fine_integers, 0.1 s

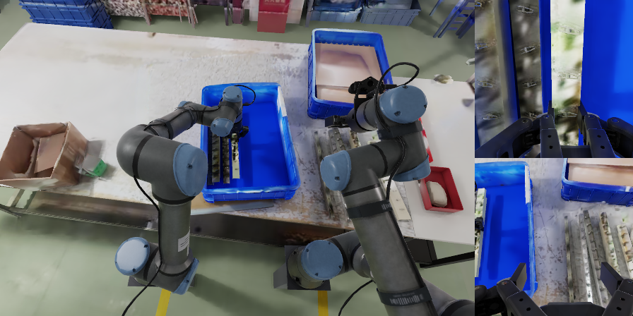R 374 -370 434, 49 0 -87, 0 -100 0, 88. L 566 -7 63, 0 0 -100, 6 -100 0, 28. Camera -125 -50 1085, 50 2 -87, 2 -100 -1
37401,-37007,43370,-30372,64,-7998,8759,56619,-729,6332,31397,996,-3,2761

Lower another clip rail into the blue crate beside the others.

37402,-37009,43372,-30372,64,-7999,8760,56536,-307,3952,31404,965,-62,0
